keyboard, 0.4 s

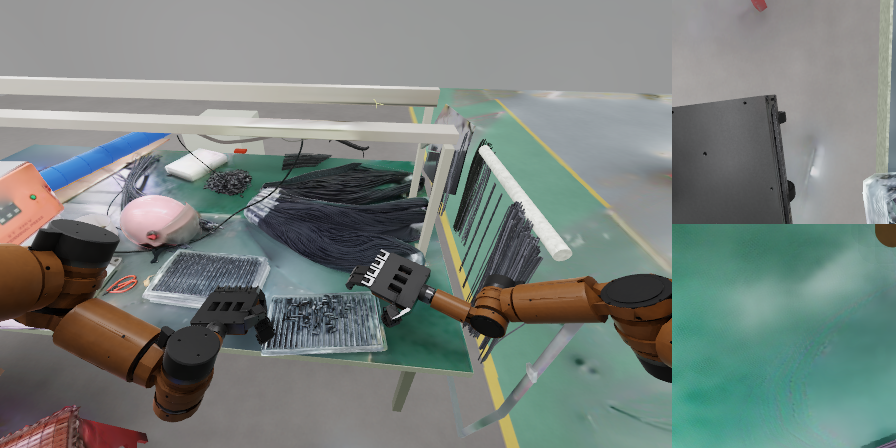R 120 736 534, -3 99 15, 34 15 -93, 111, tips -83 -55 161, -147 -175 145, -124 -197 143, -38 -91 42, -19 -109 35. L -211 738 439, 25 95 -17, -56 28 78, 71, tips -94 70 153, -115 142 157, -94 163 152, -37 90 43, -19 109 35. Base. Head 0 39. Camera 787, 0 63 78, 100 0 0

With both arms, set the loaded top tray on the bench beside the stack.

R> f5 x1 L> f5 x1
